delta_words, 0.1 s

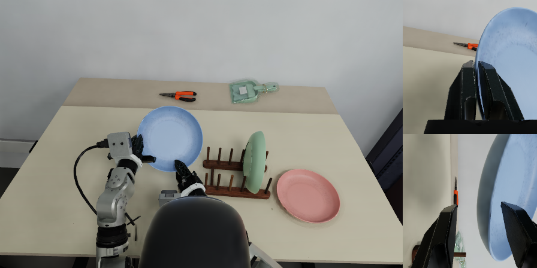R -50 615 460, -50 6 86, -2 -100 6, 40. L -157 539 505, 9 5 99, 97 -22 -8, 5. Camera 731, 2 72 70, 100 -3 0

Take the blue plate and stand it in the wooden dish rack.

R left 4 up 1 away 8 tipleft 1 close 1 L right 0 close 5
